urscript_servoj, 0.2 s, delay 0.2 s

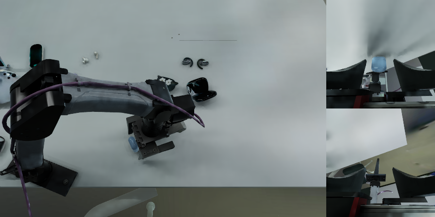R joints -10 86 111 -88 -5 -10, 275 -442 305, 47 0 -88, 1 -100 0, 87. L joints -52 118 83 -65 1 -6, 179 157 23, -12 13 -98, -72 -69 -1, 87. Camera 4 2 706, 42 16 -89, 35 -94 -1
servoj([-0.1790, 1.4926, 1.9334, -1.5288, -0.0835, -0.1676]) # right
rq_move(0) # right
servoj([-0.9157, 2.0641, 1.4551, -1.1393, 0.0167, -0.1104]) # left
rq_move(0) # left

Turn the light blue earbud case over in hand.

servoj([-0.9157, 2.0642, 1.4556, -1.1404, 0.0196, -0.1141]) # left
rq_move(13) # left
